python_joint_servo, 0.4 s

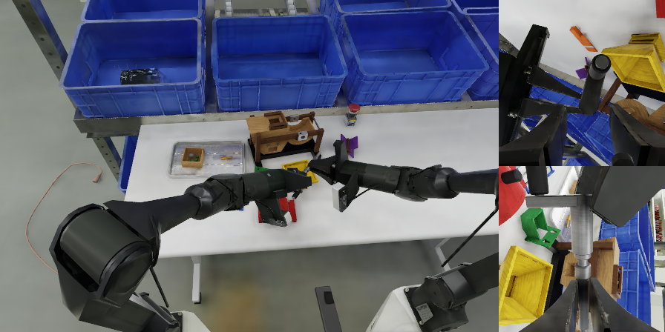R joints 11 86 -28 -55 -47 -53, 315 -86 145, 58 74 -34, 30 20 93, 8. L joints -44 87 -44 64 -17 84, 270 -30 159, 44 -74 -51, 48 68 -56, 33. Camera -137 126 733, 62 -7 -78, -11 -99 0
right.servo_j([0.197, 1.506, -0.487, -0.967, -0.819, -0.927])
right.gripper.move(0.008)
left.servo_j([-0.762, 1.524, -0.759, 1.119, -0.300, 1.473])
left.gripper.move(0.033)

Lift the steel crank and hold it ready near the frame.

right.gripper.move(0.000)
left.servo_j([-0.771, 1.568, -0.780, 1.045, -0.311, 1.551])
left.gripper.move(0.032)
